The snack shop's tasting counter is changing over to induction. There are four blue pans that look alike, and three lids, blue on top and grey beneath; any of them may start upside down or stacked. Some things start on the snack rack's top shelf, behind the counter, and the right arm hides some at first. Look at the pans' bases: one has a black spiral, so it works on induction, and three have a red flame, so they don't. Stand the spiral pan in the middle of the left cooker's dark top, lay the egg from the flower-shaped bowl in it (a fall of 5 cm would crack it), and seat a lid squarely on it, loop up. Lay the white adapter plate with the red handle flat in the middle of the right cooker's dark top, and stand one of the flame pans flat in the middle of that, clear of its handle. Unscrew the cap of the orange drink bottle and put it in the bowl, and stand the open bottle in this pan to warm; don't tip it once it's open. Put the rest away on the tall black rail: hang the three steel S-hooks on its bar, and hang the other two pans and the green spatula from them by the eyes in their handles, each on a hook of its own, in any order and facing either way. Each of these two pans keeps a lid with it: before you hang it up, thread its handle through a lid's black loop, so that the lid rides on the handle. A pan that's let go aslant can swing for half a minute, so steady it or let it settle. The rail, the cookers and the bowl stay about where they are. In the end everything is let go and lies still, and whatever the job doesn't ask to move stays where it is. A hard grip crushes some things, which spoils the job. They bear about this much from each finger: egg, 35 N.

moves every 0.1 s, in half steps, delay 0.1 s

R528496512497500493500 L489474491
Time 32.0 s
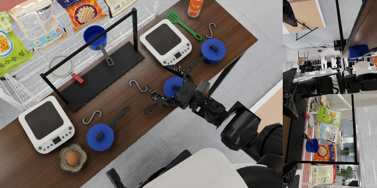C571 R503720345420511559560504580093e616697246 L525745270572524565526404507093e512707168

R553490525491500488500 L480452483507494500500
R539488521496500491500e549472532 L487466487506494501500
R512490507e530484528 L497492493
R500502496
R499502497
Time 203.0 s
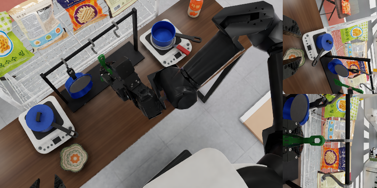C571 R464710347443550565576500565014e568640338 L427706257479556580597501525046e452642124

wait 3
R493502508
R487504513
R485502517
R485502517
R485500517
R487498513
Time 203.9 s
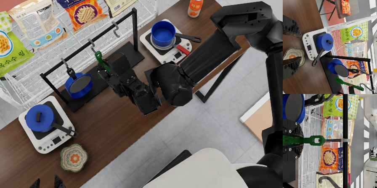C571 R461711350444550565576501565014e567640338 L427706257479556580597501525046e452642124

R488498512
R489500510
R491502511
R491504511
R493502508
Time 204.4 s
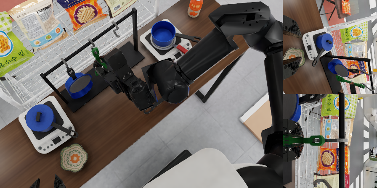C571 R458711354443550566576501565014e566640338 L427706257479556580597501525046e452642124

hold
hold
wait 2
R500506500500502500490
R500512500
R500512500
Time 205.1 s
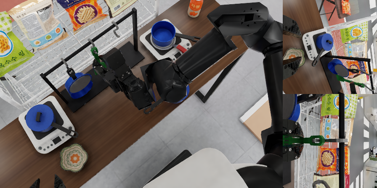C571 R458712354444550566576500565014e565640338 L427706257479556580597501525046e452642124

R501512503
R501514503
R502512501
R500506500
hold
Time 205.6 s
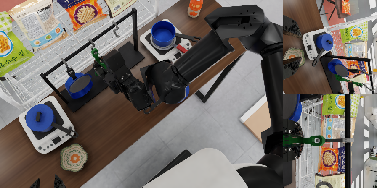C571 R458714354444550566577500564014e564642338 L427706257479556580597501525046e452642124

R500502500500502500514
R502500501500502500512
R502500501500500500510
hold
hold
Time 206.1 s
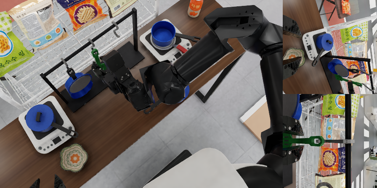C571 R457714354444550566577500564024e564642338 L427706257479556580597501525046e452643124

hold
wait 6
Le511528497
Le522556495
L500492504e524568498
L500494504e525572501
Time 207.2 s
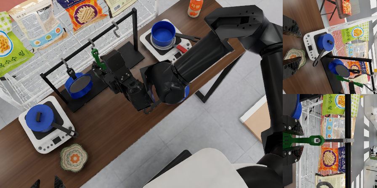C571 R458714354444550566577500564024e564642338 L427706257479557580597501525046e454649123

L506504501e528580508
L510510499e530586511
L510504503e531592519
L509502505e529596525
L506500509e530596532
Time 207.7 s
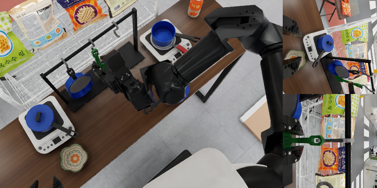C571 R458714354444550566577500564024e564642338 L426706256478557579597501525046e460662124

L505500508e523582532
L506498506
L507502504
L505504503
hold
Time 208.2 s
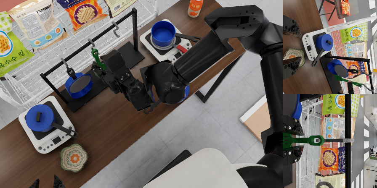C571 R458714354444550566577500564024e564642338 L427706257479556580597501525046e464672127

hold
hold
hold
hold
hold
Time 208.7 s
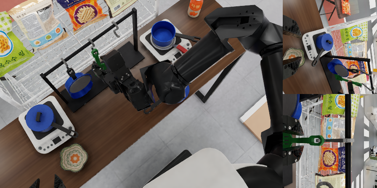C571 R458714354444550566577500564024e564642338 L427706257479556580597501525046e464675129

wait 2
R512488484 L523506516498502499500
R526476469 L548512533497506498500
R529472459 L562512544498510499500
R518482474 L537508527499506502500
R530488485 L539508528498506499500
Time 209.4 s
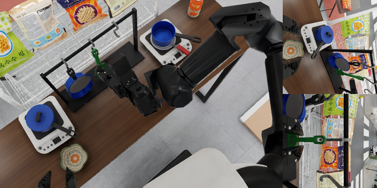C571 R463710349445550567577500564024e568640338 L435708263482558580598501522046e458676132

R550486491500498500500 L548510536497508501500e446490528
R558488489498496499500 L559514542497510501500e438488537
R534492490 L536512526498506499500
R538496502498496499500 L536510526497506498500
R555498510 L544512536496506500500
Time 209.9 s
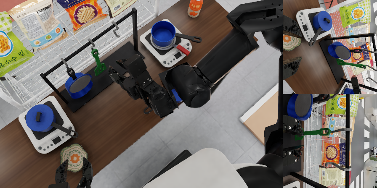C571 R473707347443551565575500566024e579638339 L447711271487559579599501516046e448675139

R570502516498496499500 L557512544497508501500
R540502503 L536508526
R541500509498498499500 L536506529498506499500
R553498509498494499500 L546512537497506501500
R570500516498496499500 L558510547498508499500
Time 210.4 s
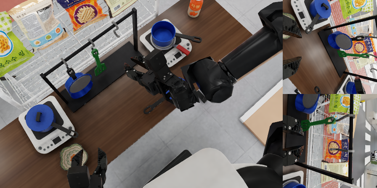C571 R487707350441552562573500569024e597636335 L458714279490562578599502511046e442682152

R540498508 L536506529499506497500
R540498508498496499500 L535506528500506500500
R553496509498494499500 L544514536497506501500
R570500519498498499500 L560514543497508498500
R538498507 L535506528
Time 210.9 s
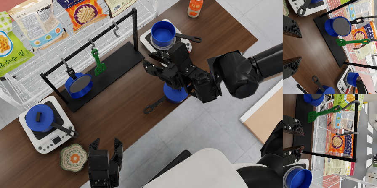C571 R502707353439553559570500572024e618638325 L470717288495563577600502505046e444693168

R540498510500498500500 L537508527498506499500
R552496510500494500500 L546514537497506501500
R568496520498496499500 L559514542498508499500
R538492511 L535508528e501506538
R540492515 L533510527497504501500e500502539
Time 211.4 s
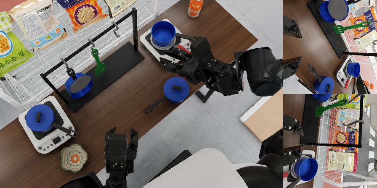C571 R515708356438555556567500574024e636644307 L482719297500564577600501499046e449700183

R554494511500494500500 L542514535496506502500
R570498519e543526409 L561514542497508498500
R542496516e522518448 L534510525
R540496515500498500500 L534512525497504501500e502498536
R556496515498494499500 L544516536497506501500e507496551
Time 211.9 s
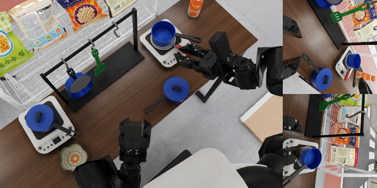C571 R527707358436555554565501576024e645649291 L492722305504566575600501494046e452702195

R574498524499498497500 L559514542497508501500
R545498515 L534510525
R546500516501498498500 L534510525498506499500
R559500515498494499500 L544514536496506500500e506490548
R577500523499498497500 L557514541496508500500e510486560
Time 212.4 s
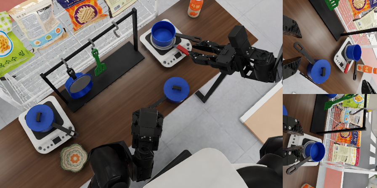C571 R540706361434556550561501580024e648648279 L504725313508567574599501489046e455701206

R546498516 L533510527
R545500515501500498500 L533510527497504501500
R557498514498496499500 L546514537497506501500
R571500522498498499500 L554514538497508501500e514484550
R548498517 L532512524e498482534
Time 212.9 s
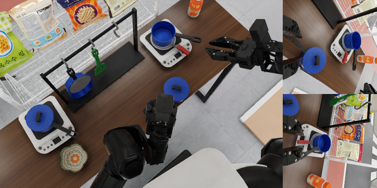C571 R555707364433557547558501582024e650646271 L516727322512569571598500483046e459699218

R521500508 L525508520497504501500
R503498502 L527510521
L525508520
L521508515498502499500e495484523
R501498503 L515506514e487478522
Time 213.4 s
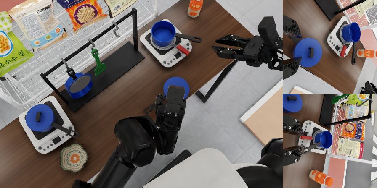C571 R559707366433557547558501581024e651645269 L524729327514570570598500480046e462696225

L507506511499502502500
L509506508
L511504509
L511504509500502500500
L511504509e490480517
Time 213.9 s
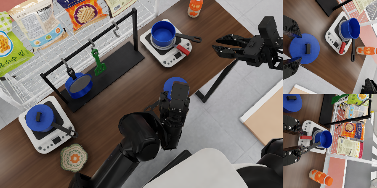C571 R559706366433557547558501581024e651645269 L527730330516570569598500478046e461693229

L503504507e483478516
L493504503
L491506499
L495504501
L496504500
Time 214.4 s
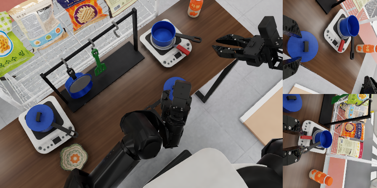C571 R559706366433557547558501581024e651645269 L528730331516570569597500477046e459691232

L496502500
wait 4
L502512513
L505522522
L507524523
L506512513
L504510509e495484516
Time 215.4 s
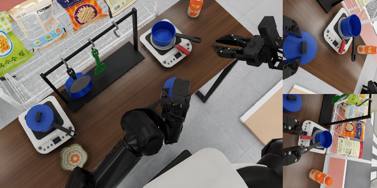C571 R559706366433557547558501581024e651645269 L528734334516570569598500478046e460690233

L506510513e494482517
L502512513
L503510511
L505510510
L505510510
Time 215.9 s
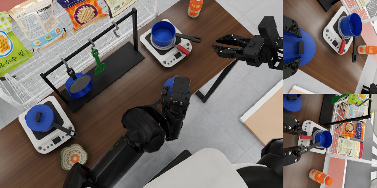C571 R559706366433557547558501581024e651645269 L529737337516570569598500478046e460688235

L505508510e499486513
L503504507499500502460e496486511
L500500500499502502460
L503498499500502500464
L503500499500500500470
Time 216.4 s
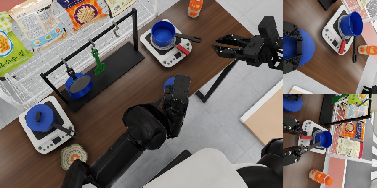C571 R559706366433557547558501581024e651645269 L529738339516571569598500478032e460686237

L503500499500500500470
L503500499500500500470
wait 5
R491506495499492490500 L498470499499500497490
R481512489497486482500 L495440497498500496490
R477512488498484480500 L492424502500498496490
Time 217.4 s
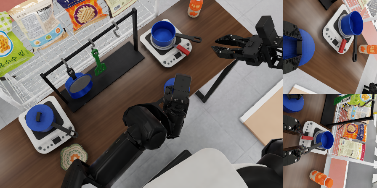C571 R558707366434561544555499583024e650644272 L530735338516572568597499478032e459686237

R473518486497482477500 L480436490493492484490
R470522484496478472500 L471448475487488471490
R465520481495476469500 L455460473486486468490e451496468
R466518482494476471500 L459466471485486470490e451494466
R466520482496476472500 L459466471485486470490
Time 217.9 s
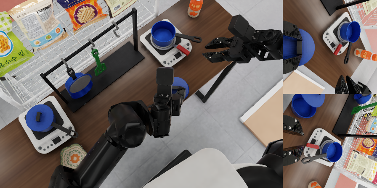C571 R550713361444577530537491592024e646639290 L524722332526574562597477487032e452684233

R470522484497476470500 L461464472486486468490
R470522484495476469500 L459468471485486470490
R469520486494478471500 L462466470485486470490
R469520486496478472500 L462466470485486467490e463496457
R470520484496478472500 L461468472485486467490e464496455
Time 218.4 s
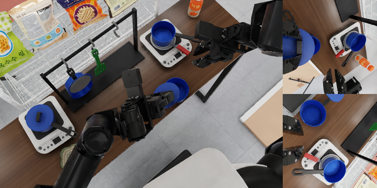C571 R542718357462591515513489599024e633636312 L515713324540573556587450503032e444685223

R472520485497478470500 L458468472485486470490
R471520487497478470500 L462466470485486470490
R468520488494476471500 L460468469485486470490
R471522487494478471500 L462468470486486468490
R472522488497478470500 L460470469484484469490
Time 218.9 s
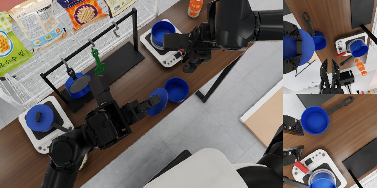C571 R533724352486599505489493599024e610634330 L506705316554567551567429521032e437685212

R472522488497478470500 L463468468484486469490
R473522486495478469500e387468528 L462468470486486468490
R475522487495478469500e384460518 L460468469485486470490
R475518494497478470500 L463468468484486469490
R474520493497478470500 L462466470485486470490
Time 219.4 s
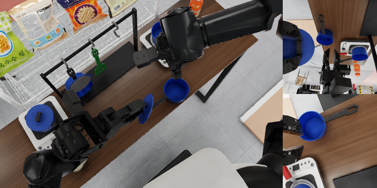C571 R525729347512599500467504594024e582629338 L497697307566557549541418540032e434685200

R487514499499488483500 L476482481491492483490
R500504504 L479484485493492484490e507512476
R506500506e495486497 L479478480491492480490e510514471
R504498505e493482496 L476480481491492480490
R503498507 L486488489495494490490
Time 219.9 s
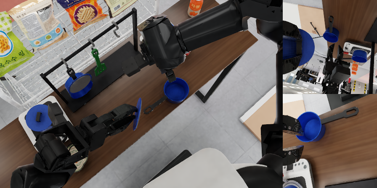C571 R522732346522597499461510592024e569625338 L491691302572548549521416551032e433686192

R502500504 L488492493496494491490
L489486491497496489490
L485488491496496491490e512514488
L486490492495496492490e528530496
Re490484497 L492488493496496491490
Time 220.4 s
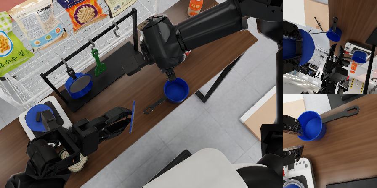C571 R522731347523597500461509592024e568624338 L488689299574545550512418555032e435688188

Re489482496 L492486493499496490490
R500498504 L490486494499494490490
L492490498499496495490
L497494501e516512508
L500496500
